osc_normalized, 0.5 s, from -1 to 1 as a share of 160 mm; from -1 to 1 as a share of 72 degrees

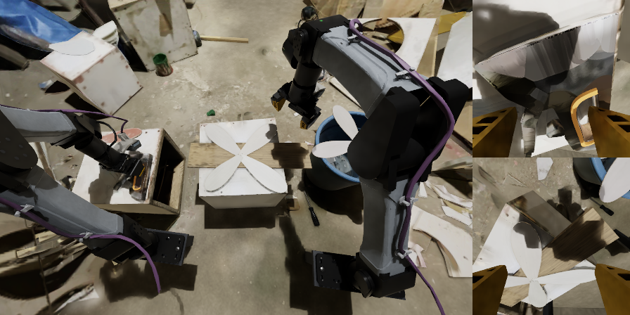R 419 -103 127, -6 3 -100, -65 -76 2, 85. L 223 445 10, -10 -16 -98, -12 -98 17, 70. Camera 59 0 600, 39 11 -92, 12 -99 -6

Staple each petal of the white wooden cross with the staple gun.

[-0.001, 0.000, 0.005, 0.000, 0.000, 0.000, -0.86, -0.047, -0.024, 0.198, -0.026, 0.031, 0.005, -0.44]
